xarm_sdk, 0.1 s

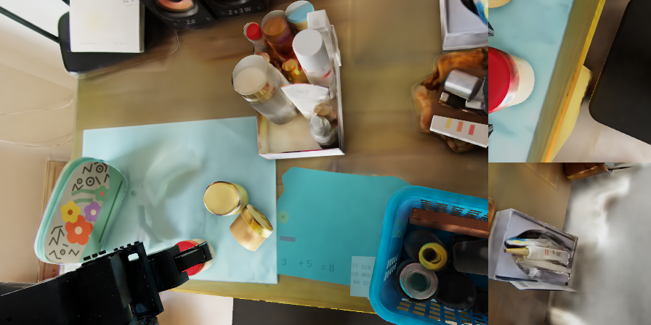R 468 -331 163, 80 23 -56, 28 -96 0, 107. L 198 151 56, 12 5 -99, -34 94 0, 79. Camera 290 -186 691, 10 35 -93, 4 -94 -35
right.set_servo_cartesian([468.3, -331.3, 162.9, 179.8, -55.9, 16.2])
right.set_gripper_position(850)
left.set_servo_cartesian([197.6, 151.0, 55.8, 179.8, 7.3, -160.1])
left.set_gripper_position(633)

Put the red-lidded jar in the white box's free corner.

left.set_servo_cartesian([196.7, 151.4, 50.6, 180.0, 6.9, -160.1])
left.set_gripper_position(317)
